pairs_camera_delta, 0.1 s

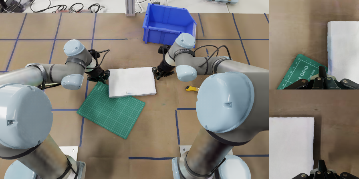R 130 -66 1007, -26 44 86, 96 3 28, 0. L -167 -43 992, 25 40 88, 96 -19 -19, 0. Camera 916, 1 -43 -90

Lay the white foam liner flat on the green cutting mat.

R: position x=+0 y=+3 z=+6 rotation rx=+0.1 ry=+0.0 rz=+0.1 grip=+1 | L: position x=+0 y=+2 z=+7 rotation rx=+0.1 ry=-0.1 rz=+0.0
